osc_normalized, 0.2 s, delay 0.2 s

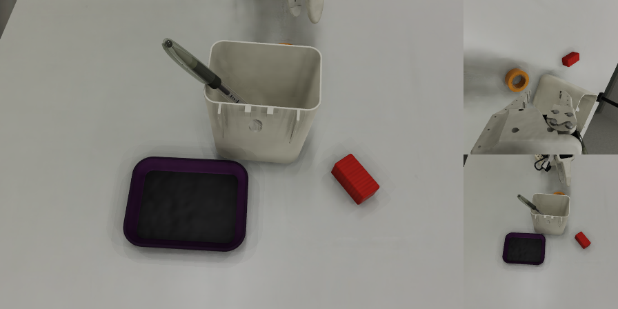R 147 24 88, 58 9 -81, 78 22 59, 38. Camera 434 -44 384, -42 0 -91, 3 100 -2

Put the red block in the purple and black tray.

[0.052, 0.052, 0.027, -0.102, 0.004, 0.195, 0.34]
